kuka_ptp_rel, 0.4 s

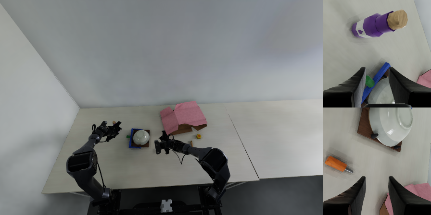R joints 42 106 -51 -34 -3 -33, 345 -15 84, 51 42 -75, 78 14 61, 34. L joints 8 103 -60 -42 27 -7, 425 304 110, 53 -23 -82, 60 -57 55, 36. Camera -76 10 987, 64 -4 -77, -4 -100 2

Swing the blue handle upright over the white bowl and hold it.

R: PTP_REL {A1 4.11, A2 2.01, A3 -5.47, A4 1.39, A5 11.14, A6 -12.05}
R: GRIP(34.1)
L: PTP_REL {A1 5.76, A2 5.56, A3 3.20, A4 -17.80, A5 9.55, A6 11.70}
